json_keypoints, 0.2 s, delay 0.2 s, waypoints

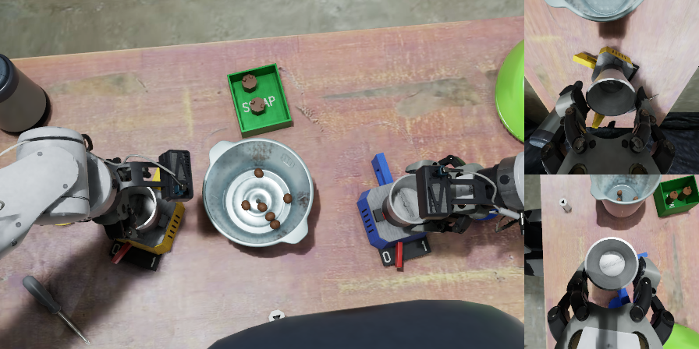R 340 -218 146, 5 70 -71, 100 -7 0, 82. L 369 204 151, 2 -19 -98, -100 -3 -1, 83. Camera 194 27 1082, 22 -2 -98, -9 -100 0
{"right": {"points": [333.8, -302.3, 230.9, 288.7, -214.2, 146.0, 390.3, -221.3, 145.8]}, "left": {"points": [367.0, 226.2, 269.0, 317.9, 202.3, 150.4, 420.8, 205.6, 151.8]}}

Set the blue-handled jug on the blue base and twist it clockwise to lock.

{"right": {"points": [328.2, -305.2, 229.9, 305.0, -218.0, 145.2, 365.6, -223.7, 144.6]}, "left": {"points": [369.2, 226.4, 268.3, 339.9, 204.0, 149.9, 402.4, 204.9, 150.8]}}
